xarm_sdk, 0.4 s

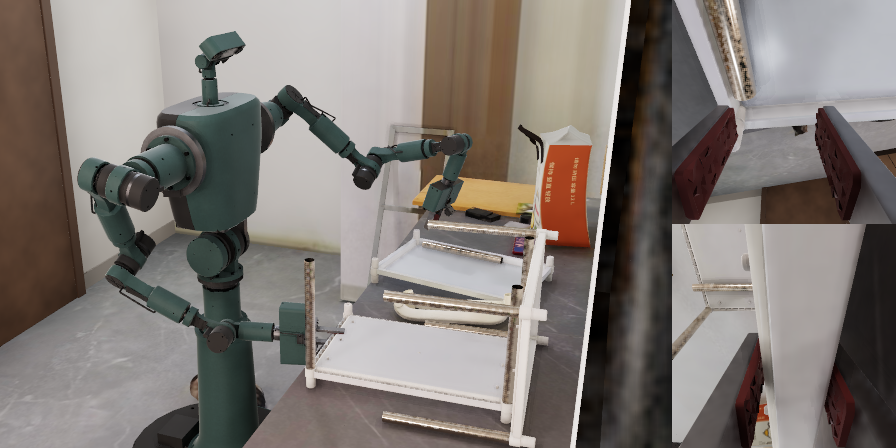R 387 -125 38, 98 22 0, 0 0 -100, 21. L 463 497 126, -31 3 -95, -25 -97 5, 36. Camera 942 -1676 929, -32 88 -34, 94 34 0
right.set_servo_cartesian([386.5, -125.1, 38.3, -89.9, 0.0, -77.3])
right.set_gripper_position(209)
left.set_servo_cartesian([462.5, 496.7, 126.1, 176.9, 17.9, -15.3])
left.set_gripper_position(354)

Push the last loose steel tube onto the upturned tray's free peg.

right.set_gripper_position(0)
left.set_servo_cartesian([475.7, 525.0, 101.2, 180.2, 19.6, -11.7])
left.set_gripper_position(356)
